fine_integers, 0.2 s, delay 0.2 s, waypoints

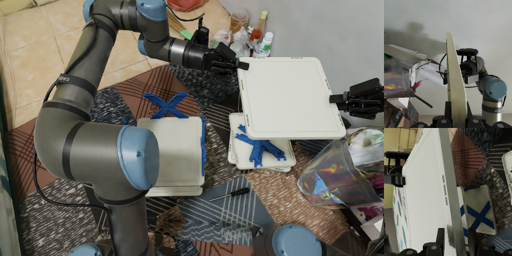R 328 -409 440, 31 81 -50, -18 -46 -87, 30. L 466 -192 440, -40 -92 2, 1 2 100, 14. Camera 27 -3 943, 46 -4 -89, -9 -100 0
32833,-40858,43993,-20645,3866,-2208,3010,46646,-19162,44013,15268,-3164,-3244,1418

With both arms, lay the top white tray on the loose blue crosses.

32248,-41811,45493,-20694,3770,-2184,5738,46664,-19162,43945,15325,-3146,-3211,18
